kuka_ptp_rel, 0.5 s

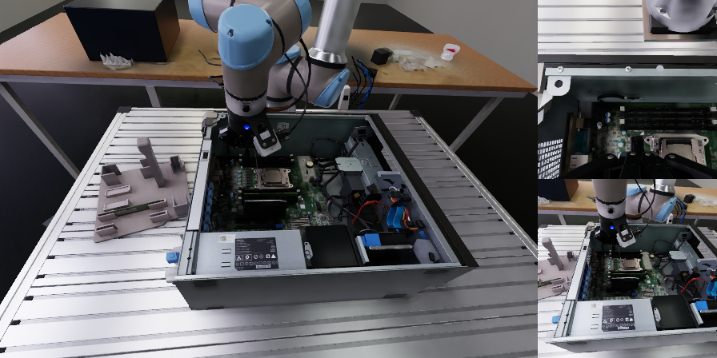R joints 53 -100 133 -111 -99 -35, 290 -106 107, -27 0 -96, 1 100 0, 0. Camera 732 -108 506, -65 10 -75, 7 100 7

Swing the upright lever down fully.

PTP_REL {A1 3.66, A2 -1.59, A3 0.67, A4 1.79, A5 0.81, A6 3.62}
